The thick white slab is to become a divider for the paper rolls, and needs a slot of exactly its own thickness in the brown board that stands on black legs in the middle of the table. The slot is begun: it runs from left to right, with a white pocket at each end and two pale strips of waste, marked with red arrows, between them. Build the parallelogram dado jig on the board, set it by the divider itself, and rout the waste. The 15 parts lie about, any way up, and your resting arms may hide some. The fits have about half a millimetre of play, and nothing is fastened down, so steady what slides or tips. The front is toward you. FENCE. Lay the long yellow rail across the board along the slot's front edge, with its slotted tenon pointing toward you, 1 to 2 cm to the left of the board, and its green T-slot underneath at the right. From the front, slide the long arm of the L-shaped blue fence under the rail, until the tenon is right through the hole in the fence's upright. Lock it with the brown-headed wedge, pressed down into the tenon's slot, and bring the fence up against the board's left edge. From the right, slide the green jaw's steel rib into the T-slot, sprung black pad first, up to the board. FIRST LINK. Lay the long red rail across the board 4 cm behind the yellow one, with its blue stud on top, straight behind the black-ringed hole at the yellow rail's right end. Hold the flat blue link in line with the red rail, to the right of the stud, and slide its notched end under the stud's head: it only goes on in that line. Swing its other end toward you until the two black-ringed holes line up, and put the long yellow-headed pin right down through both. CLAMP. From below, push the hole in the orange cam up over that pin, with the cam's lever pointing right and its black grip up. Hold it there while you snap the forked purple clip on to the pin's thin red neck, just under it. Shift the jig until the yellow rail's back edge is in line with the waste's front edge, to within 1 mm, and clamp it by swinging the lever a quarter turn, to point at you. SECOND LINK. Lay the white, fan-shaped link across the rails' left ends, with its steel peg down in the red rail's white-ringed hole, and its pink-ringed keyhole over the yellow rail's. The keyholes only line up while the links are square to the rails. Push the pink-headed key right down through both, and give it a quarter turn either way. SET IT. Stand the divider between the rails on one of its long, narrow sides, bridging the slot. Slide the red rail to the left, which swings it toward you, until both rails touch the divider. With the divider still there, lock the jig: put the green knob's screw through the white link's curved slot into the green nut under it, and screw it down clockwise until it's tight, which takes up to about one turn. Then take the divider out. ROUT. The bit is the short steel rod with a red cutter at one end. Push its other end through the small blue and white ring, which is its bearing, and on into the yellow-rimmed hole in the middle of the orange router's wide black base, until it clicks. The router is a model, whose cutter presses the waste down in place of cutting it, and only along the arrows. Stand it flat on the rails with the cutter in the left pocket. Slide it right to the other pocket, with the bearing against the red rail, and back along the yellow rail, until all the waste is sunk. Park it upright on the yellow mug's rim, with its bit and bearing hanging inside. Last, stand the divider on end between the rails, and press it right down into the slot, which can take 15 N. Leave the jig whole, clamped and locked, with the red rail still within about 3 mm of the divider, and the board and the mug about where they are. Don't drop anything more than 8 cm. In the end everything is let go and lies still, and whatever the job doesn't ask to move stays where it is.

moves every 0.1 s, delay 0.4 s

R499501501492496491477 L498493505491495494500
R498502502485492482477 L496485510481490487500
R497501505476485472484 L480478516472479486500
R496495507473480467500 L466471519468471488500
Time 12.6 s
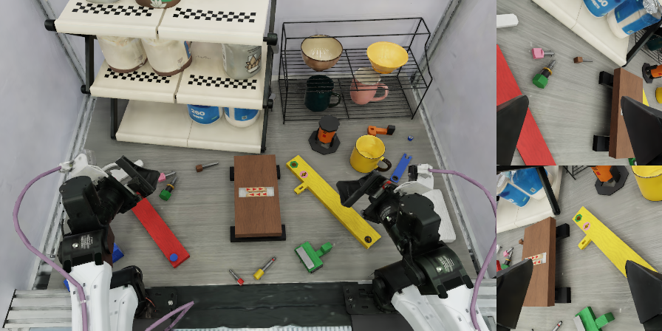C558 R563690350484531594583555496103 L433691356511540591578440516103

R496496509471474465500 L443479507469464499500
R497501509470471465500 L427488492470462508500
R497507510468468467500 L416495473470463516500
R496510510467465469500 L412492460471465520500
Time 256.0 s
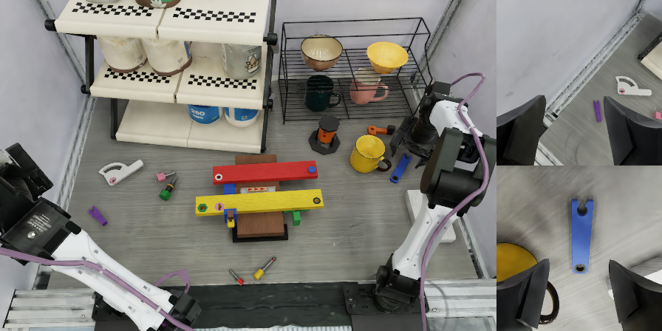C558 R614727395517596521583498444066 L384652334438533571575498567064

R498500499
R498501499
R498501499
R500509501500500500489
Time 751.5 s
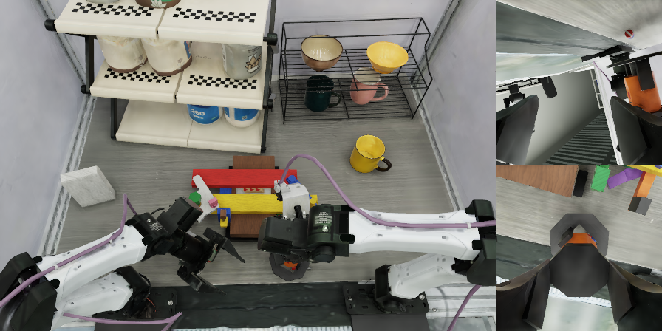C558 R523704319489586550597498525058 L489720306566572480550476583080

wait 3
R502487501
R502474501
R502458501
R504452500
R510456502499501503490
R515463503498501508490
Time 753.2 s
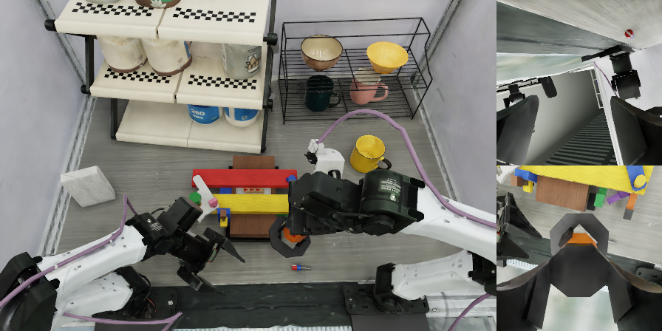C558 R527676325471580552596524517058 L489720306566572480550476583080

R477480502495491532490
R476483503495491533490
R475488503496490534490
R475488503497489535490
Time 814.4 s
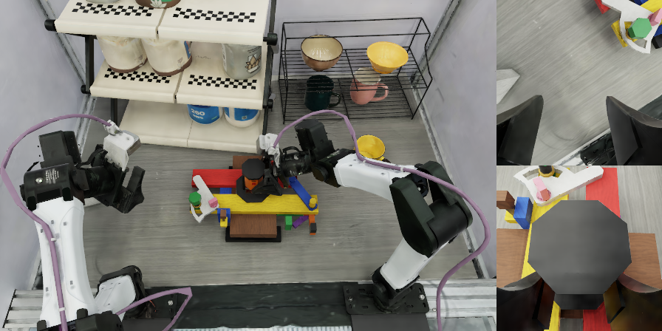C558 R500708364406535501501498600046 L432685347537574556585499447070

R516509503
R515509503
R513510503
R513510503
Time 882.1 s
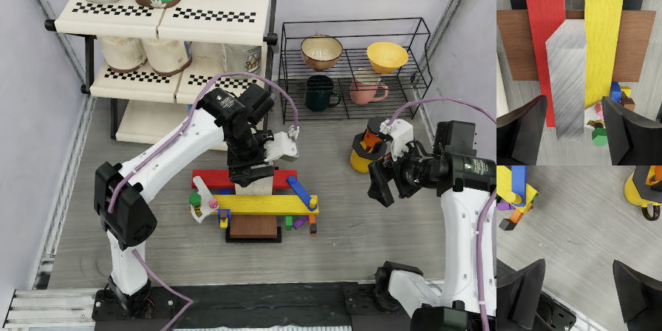C558 R574684351462573556581497559075 L498692361535594504502503400060

L466497492500501499500
L467500490500497497500
L464506489499491495500
L463507492499486493500
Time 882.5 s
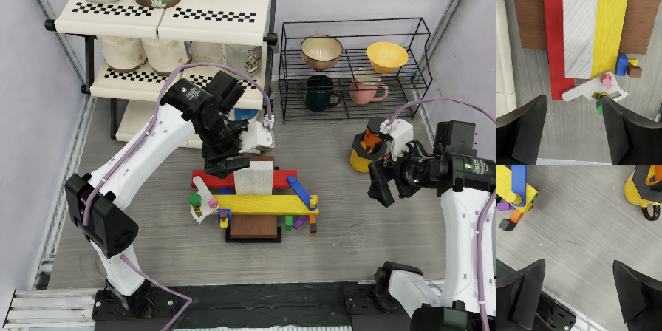C558 R574684351462573556581497559075 L485684363536593509504508400060

L468509494500483491500
L472509497501482490500
L476509498501481489500
L476508499501480489500
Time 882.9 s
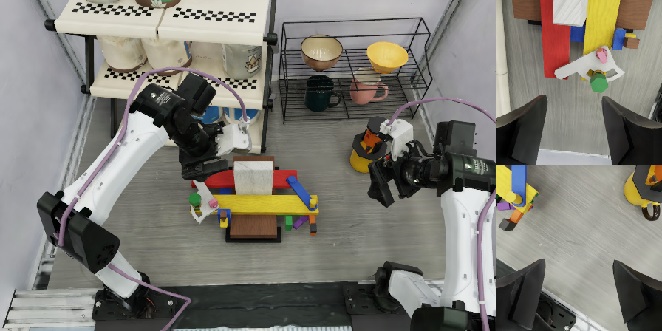C558 R574684351462573556581497559075 L473683358536592512510508401060

L476506500502480489500
L476507499501480489500
L477506499502480489500
L477506499502480488500
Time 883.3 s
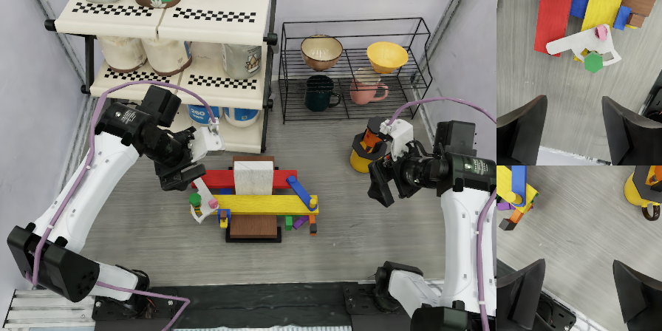C558 R574684351462573556581497559075 L461684354539590520529509405060

L476505499502480488500
L476505499502480488500
L476504499502481489500
L479505499501483489500
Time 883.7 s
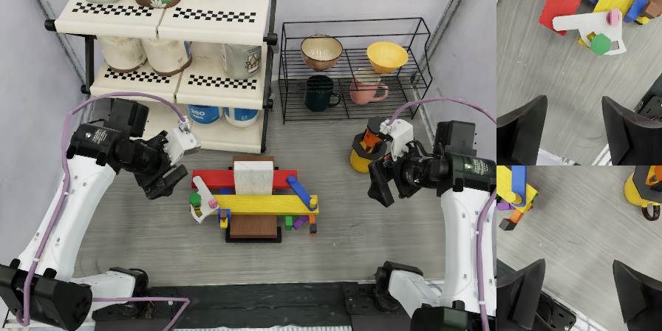C558 R574684351462573556581497559075 L451684351541586532550508414060

L485505502501488491500
L489505503501490491500
L491506503500493492500
L491505503501493493500
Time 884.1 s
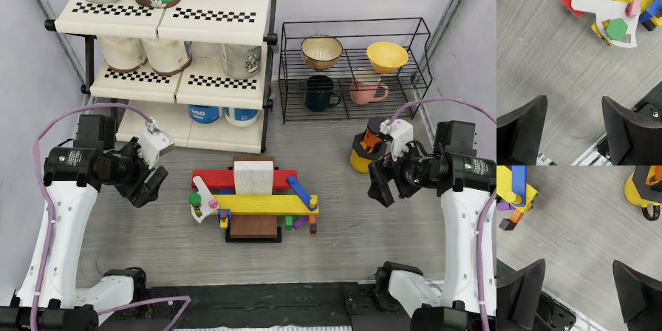C558 R574684351462573556581497559075 L441684348539581544569506428060

L492505504501494494500
L496506503500496495500
L496505504500497495500
L495506504500496494500
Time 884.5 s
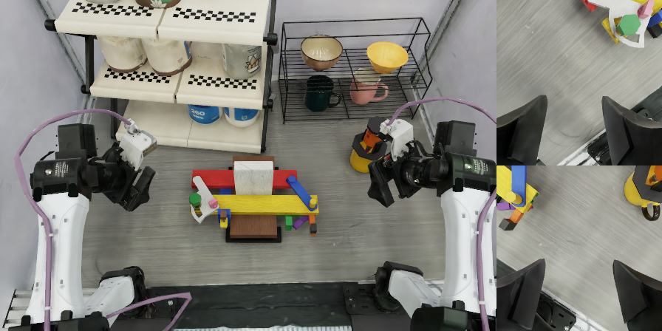C558 R574684351462573556581497559075 L436684347537578551578503438060

L493506503500495494500
L495507503500497495500
L499506504499499496500
L501506504499501496500
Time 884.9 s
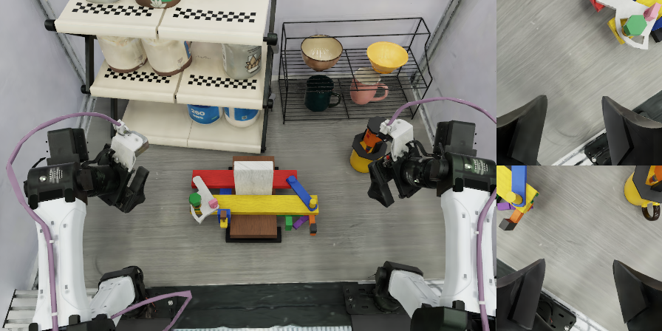C558 R574684351462573556581497559075 L434683346536576554582503443060

L501507505499501496500
L501507505499501497500
L502507505498501497500
L501506505499502498500
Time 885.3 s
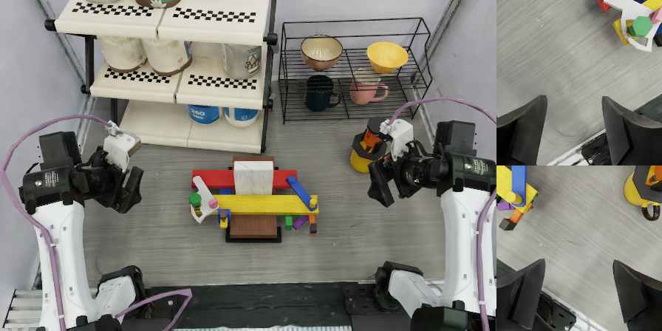C558 R574684351462573556581497559075 L432683346535574557585501447060

L500503505
L500502504
L499501503
L499500502
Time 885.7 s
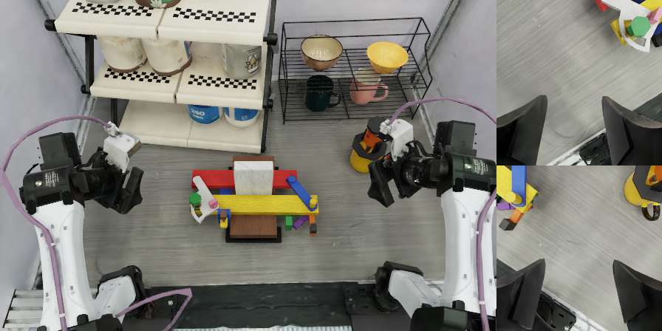C558 R574684351462573556581497559075 L432684346536574557585499447060

hold
hold
hold
hold
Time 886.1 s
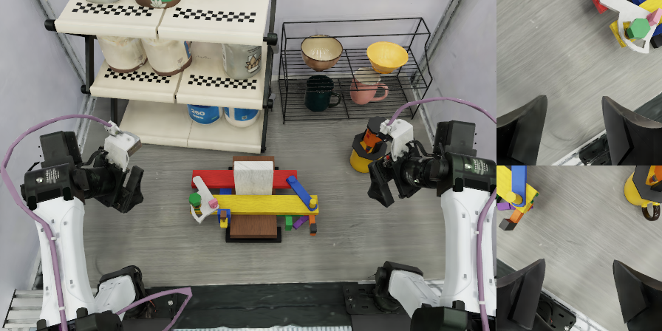C558 R574684351462573556581497559075 L432685347538574555584498446060

hold
hold
hold
hold
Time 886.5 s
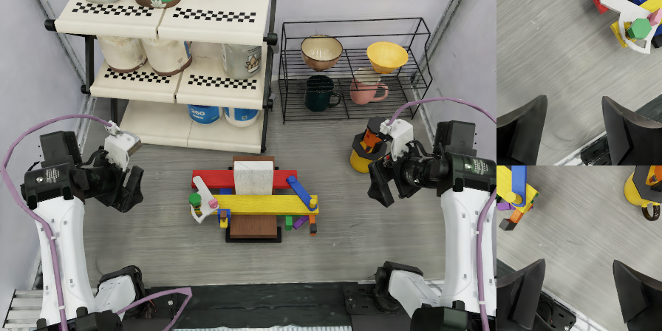C558 R574684351462573556581497559075 L432685347538574556584498445060

hold
hold
hold
hold
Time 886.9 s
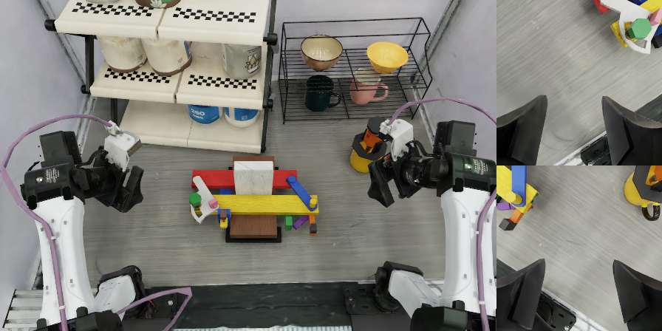C558 R574684351462573556581497559075 L432685347538574556584498446060

hold
hold
hold
hold
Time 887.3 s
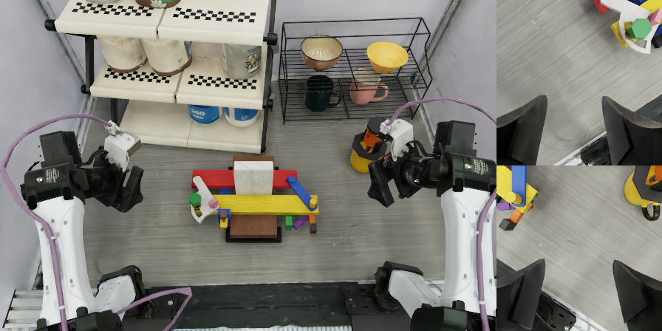C558 R574684351462573556581497559075 L432685347538574556584498446060

done
